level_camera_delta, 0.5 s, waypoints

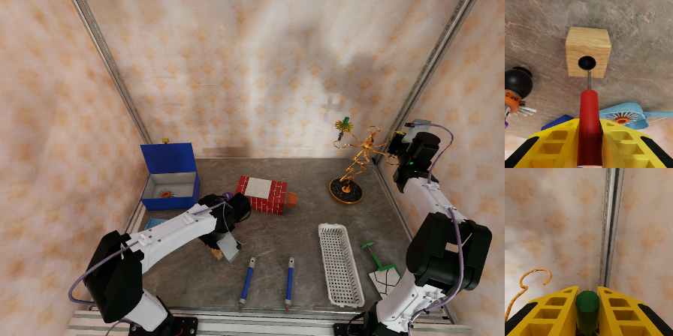R 526 485 615, 34 7 94, 94 0 -34, 15. L -142 698 342, -28 93 24, -66 0 -75, 15. Camera 823, -1 72 69, 100 1 0

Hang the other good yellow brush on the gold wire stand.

R500497500501500500485 L500500500500500500485
